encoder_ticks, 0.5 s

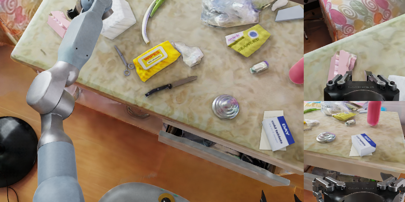R joints -112 78 71 136 18 -31 -38, 296 -324 87, 79 23 -57, 27 -96 -1, 104. L joints -9 -56 20 -35 -104 25 -74, 667 617 68, 16 60 -79, 91 -40 -12, 29. Camera 130 56 1120, 28 11 -95, 37 -93 0
778,2937,2860,3594,2254,1692,1610,104,1943,1409,2281,1654,864,2328,1206,29

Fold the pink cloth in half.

778,2937,2860,3594,2254,1692,1610,104,1923,1434,2316,1607,810,2317,1174,31
